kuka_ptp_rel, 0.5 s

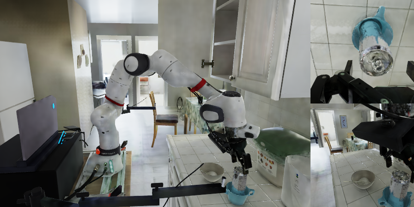R joints -18 24 -14 -107 21 139 -46, 593 -333 167, 22 1 -98, -1 100 1, 84. Camera 130 -1042 646, 12 96 -24, 99 -12 0

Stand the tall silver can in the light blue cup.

PTP_REL {A1 1.06, A2 -6.10, A3 -0.65, A4 -1.96, A5 -3.06, A6 -3.58, A7 2.65}
GRIP(84.0)
